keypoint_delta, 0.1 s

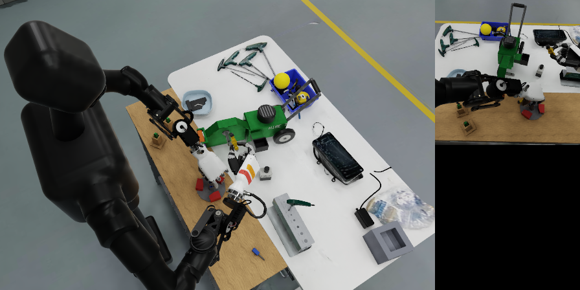R 56 956 558, -42 -24 88, 91 -11 40, 11, tips -40 132 183, -45 168 202, -47 126 145, -65 132 133, -87 137 128. L -25 1214 536, -9 96 -27, 68 -14 -72, 33, tips 36 105 196, 38 172 208, 41 119 149, 61 124 139, 84 127 136. Camera 1270, 0 86 50, 100 0 0

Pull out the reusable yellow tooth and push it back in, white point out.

R500500500510499504490501496t500500500i500500500 L500500500477504524523495476t500504500i500495500r500500500
